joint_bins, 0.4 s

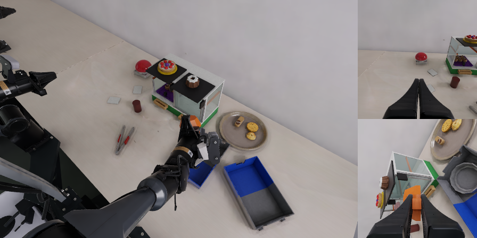R joints 1 76 -25 -26 -23 91, 350 -216 191, 86 30 -42, -27 -42 -86, 12. L joints -5 7 -8 13 23 -14, 180 313 242, 97 4 -23, 4 -100 -1, 0. Camera 44 -403 698, 48 40 -78, 65 -76 0

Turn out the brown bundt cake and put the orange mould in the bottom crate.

112 132 139 91 141 161 0 128 128 128 128 128 128 0
